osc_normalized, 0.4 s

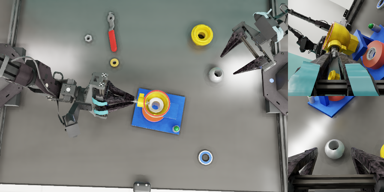R 46 -257 75, -50 71 -49, 85 52 -11, 61. L -86 38 135, -12 -99 -1, -42 6 -90, 11. Camera -194 5 811, 18 -1 -98, 3 -100 1

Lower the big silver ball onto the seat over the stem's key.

[-0.028, 0.044, -0.104, 0.000, 0.000, 0.000, -0.99, 0.002, -0.003, 0.006, -0.005, -0.002, 0.002, 1.00]
